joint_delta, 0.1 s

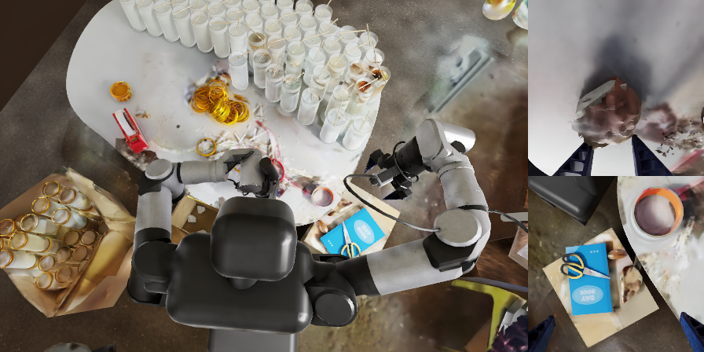R joints 45 -127 -43 -80 43 -88 -34, 317 -395 177, -20 31 -93, 84 54 -1, 102. L joints -72 30 -60 -104 73 81 -77, 287 -78 18, -4 -26 -96, 99 -16 0, 32. Camera -7 -45 1110, 33 2 -94, 7 -100 1

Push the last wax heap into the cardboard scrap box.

R500500500500500500500501 L528562522460513524539499
